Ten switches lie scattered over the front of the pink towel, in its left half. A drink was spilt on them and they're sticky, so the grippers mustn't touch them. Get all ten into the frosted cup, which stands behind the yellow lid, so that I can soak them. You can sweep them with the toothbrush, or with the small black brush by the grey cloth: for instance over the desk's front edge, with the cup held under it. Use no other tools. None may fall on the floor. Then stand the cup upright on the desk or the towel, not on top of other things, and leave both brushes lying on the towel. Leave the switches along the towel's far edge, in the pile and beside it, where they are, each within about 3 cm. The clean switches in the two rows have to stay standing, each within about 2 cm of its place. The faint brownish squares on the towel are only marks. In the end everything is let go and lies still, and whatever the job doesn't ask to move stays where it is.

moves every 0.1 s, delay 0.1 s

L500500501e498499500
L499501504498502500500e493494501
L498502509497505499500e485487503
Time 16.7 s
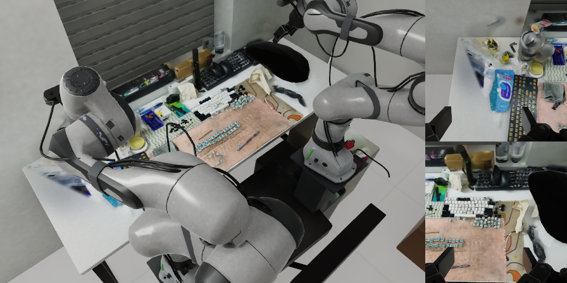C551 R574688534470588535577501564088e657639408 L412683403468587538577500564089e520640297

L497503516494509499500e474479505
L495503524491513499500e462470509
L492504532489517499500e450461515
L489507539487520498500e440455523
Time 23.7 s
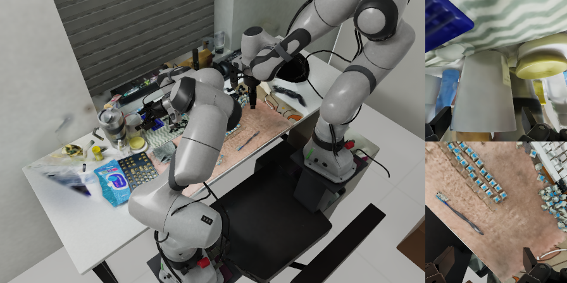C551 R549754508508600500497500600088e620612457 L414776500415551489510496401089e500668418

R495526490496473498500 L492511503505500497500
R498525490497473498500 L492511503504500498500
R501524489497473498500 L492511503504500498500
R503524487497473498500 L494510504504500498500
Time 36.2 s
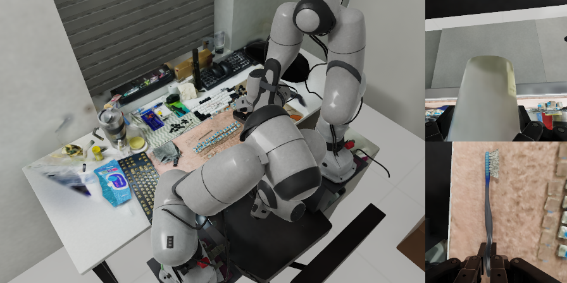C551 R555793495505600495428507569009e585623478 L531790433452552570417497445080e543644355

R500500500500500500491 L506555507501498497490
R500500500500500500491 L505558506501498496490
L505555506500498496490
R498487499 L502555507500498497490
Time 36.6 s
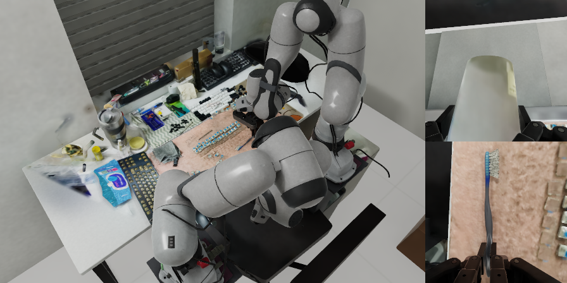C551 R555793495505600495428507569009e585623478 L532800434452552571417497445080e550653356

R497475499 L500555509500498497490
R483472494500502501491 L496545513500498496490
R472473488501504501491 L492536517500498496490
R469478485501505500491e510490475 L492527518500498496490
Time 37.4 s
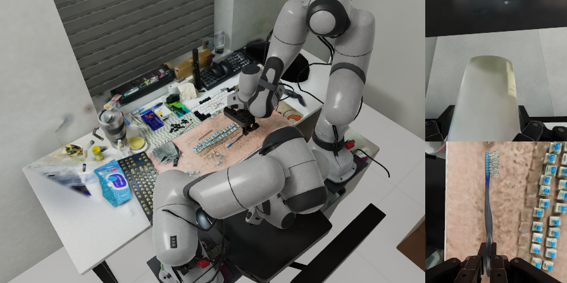C551 R541784491501600498430502572009e589619469 L528814440451551570417497444080e555667361

R458498487500509499491 L494515513499500496490
R460500488501509498491 L495514512500500496490
R470502491500507498491 L497514509500500496490
R474503492500506497491 L497514508500499496490
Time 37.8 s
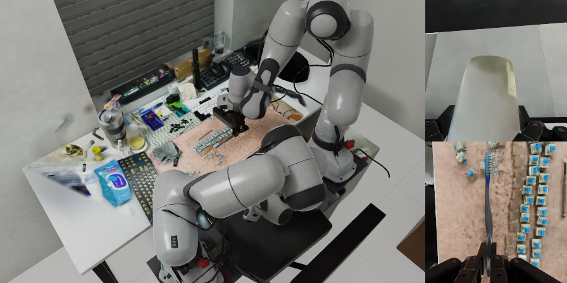C551 R530782487499600499435500576009e587620467 L526814443451551570417498444080e555668362

R478504494500505497491 L498514507499499497490
R479504495501505497491 L497514508499499497490
R481503495501505497491 L497514508499500497490
R483503495501504497491 L498514508499500497490
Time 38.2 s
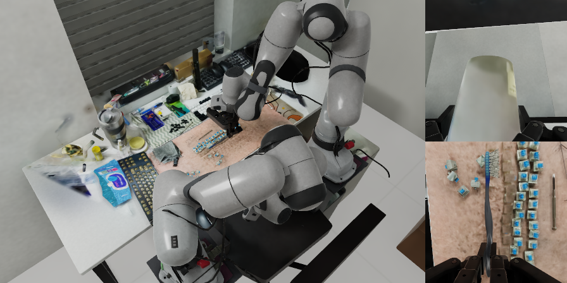C551 R524781485498600499437499578009e585621466 L525814443451551570417498444080e555668363

R485503495500504497491 L498515507499500497490
R487503496500503497491 L498515507499499496490
R488503497500503497491 L499515507499499496490
R488503496501503497491 L499514507499499496490
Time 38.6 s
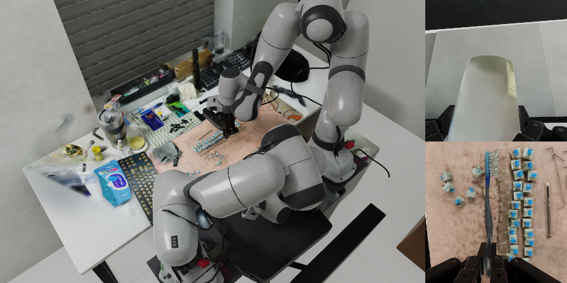C551 R520781484498600500438499579009e583621465 L524814444451551570417498444080e555668363

R489504496501503497491 L499514506500500496490
R492504496500503497491 L499514506500500497490
R495504498500503497491 L499514505500500497490
R496504499500503497491 L500514505499499497490
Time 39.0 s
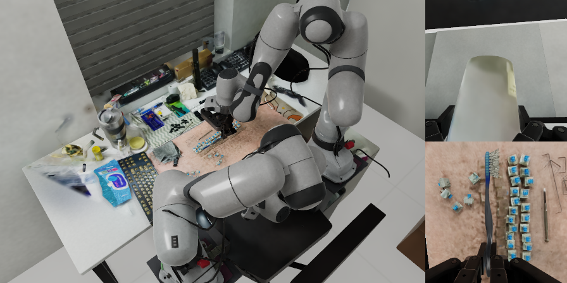C551 R518781483498600500439498579009e582622465 L524814445451551570417498444080e555669364

R497503499500503497491 L500513504499499497490
R497503499500502497491 L500509504
R497503499 L500505503
R497502499
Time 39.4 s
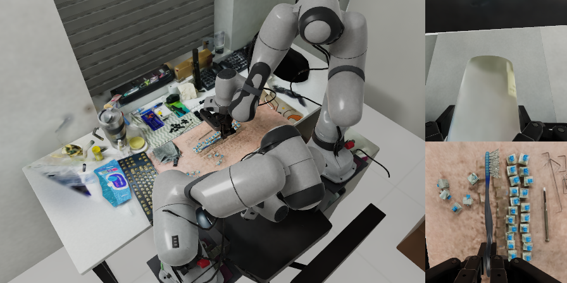C551 R518781483499600500440500580009e582622465 L524817446452553570418500443080e555671365

R499502499
L501498499
L500498498
L500498498
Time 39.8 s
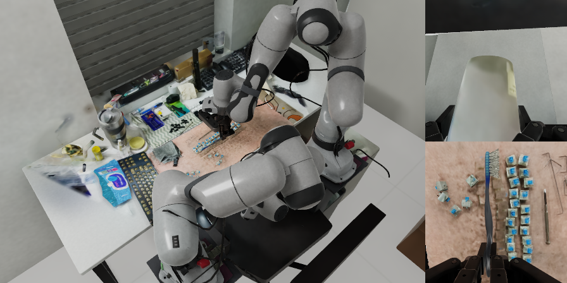C551 R517782483500600500441500581009e580623465 L524818446452553569418500443080e555672365

L500498498
L500498498
L500498498
L500498498
L500498498
R502507500499499501491 L502498497
R503515501499497502491 L504498496
R503521501499497502491 L503498497
R502525501498497503491 L503498497
R501524501499497503491 L502498497
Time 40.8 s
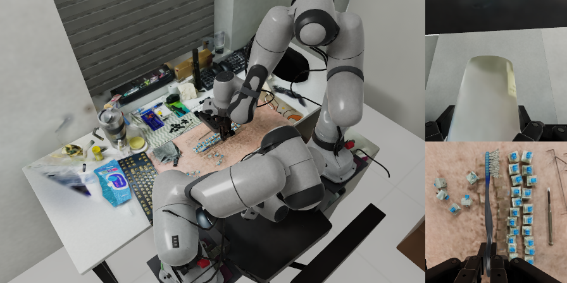C551 R518785483501600500440501580009e578624465 L524818446452553570417500444080e555672365

R500522501499498503491 L501498498
R498517501499499503491 L501498498
R496513501499499503491 L501498498
R496509500499499503491 L501498498
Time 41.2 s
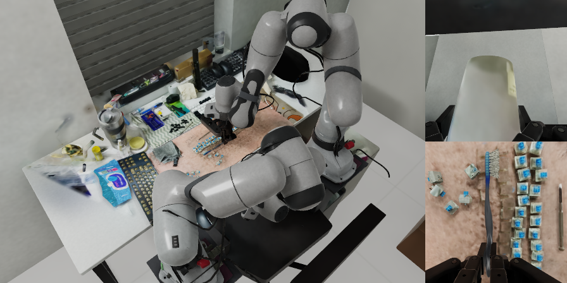C551 R519790483501600500439501579009e574627467 L525818446452553570417500444080e555672365

R496508500499499503491 L500498498
R499506497 L499498498
R501505495 L498498499
R505503492 L497498499
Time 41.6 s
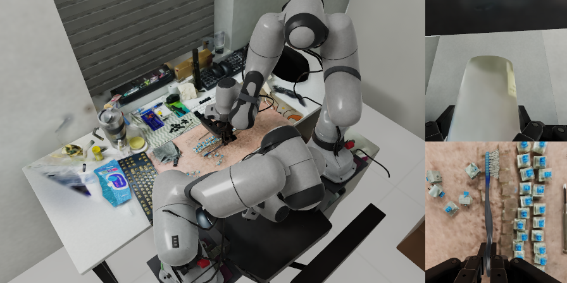C551 R519792482500600499439501579009e573628467 L525818445453554570417500444080e555671365

R509503490 L498498499
R513502487 L498498500
R516501486500499502491
R518500484
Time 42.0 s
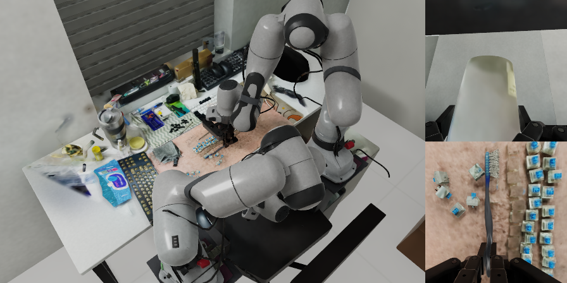C551 R520793480500600499438501579009e573628467 L525818445452554569418500443080e555671365

R521500481
R522500480
R521500482
R520500484
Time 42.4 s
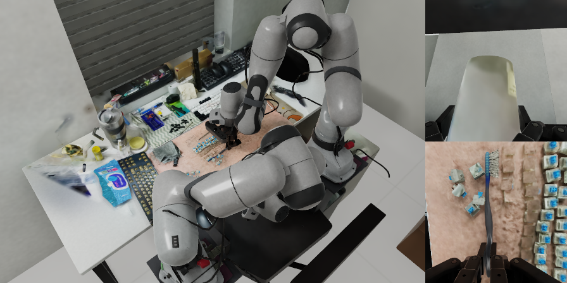C551 R524793476500600499437501578009e573627465 L525817445452553570418500443080e555671365

R516500488
R514500489500500501491
R513500489
R513500488
